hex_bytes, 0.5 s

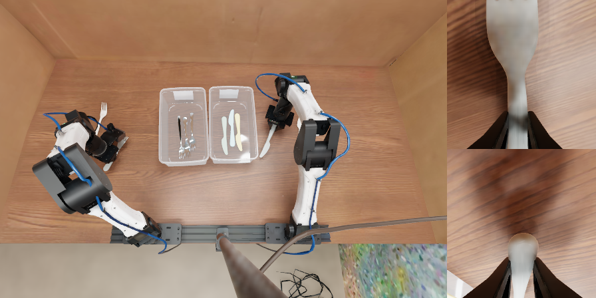R 246 863 387, -6 98 -20, 93 -1 -36, 20. L -398 866 251, 3 100 -5, 91 -5 -42, 17. Camera 899, 4 95 32, 100 -4 0

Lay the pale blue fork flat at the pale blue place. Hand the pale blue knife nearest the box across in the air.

7F88047FC8017F6807FFF8028018037F3813800FFF
